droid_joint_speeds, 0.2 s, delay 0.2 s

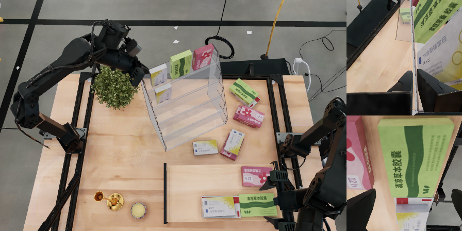R joints 64 84 79 -71 21 -121, -231 -268 215, -1 42 -91, -100 -4 0, 78. L joints 41 84 92 -55 19 -1, 195 126 323, 15 -71 -69, -86 -44 27, 3. Camera -291 17 1058, 39 2 -92, 2 -100 -1

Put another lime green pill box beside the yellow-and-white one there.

[0.01, 0.02, 0.02, -0.02, 0.01, 0.03, 0.00, 0.00, 0.00, 0.00, 0.00, 0.00, 0.00, 1.00]
